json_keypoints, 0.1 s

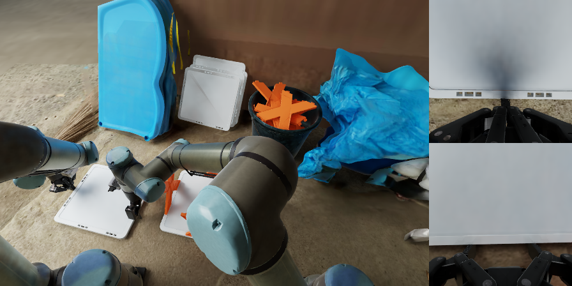R 286 305 3, 0 -1 -100, 98 -18 0, 88. L 343 616 22, 0 0 -100, -98 18 0, 0. Camera -126 4 853, 67 4 -74, 6 -100 0
{"right": {"points": [286.0, 306.7, 123.4, 232.8, 314.7, 3.4, 338.6, 295.2, 3.4]}, "left": {"points": [343.2, 615.7, 141.8, 332.9, 617.9, 21.9, 352.7, 614.3, 21.8]}}

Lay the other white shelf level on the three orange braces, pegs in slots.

{"right": {"points": [287.1, 304.7, 164.2, 234.5, 314.1, 44.1, 340.3, 294.8, 44.4]}, "left": {"points": [344.0, 610.9, 177.9, 333.7, 612.4, 57.9, 353.3, 608.9, 57.9]}}
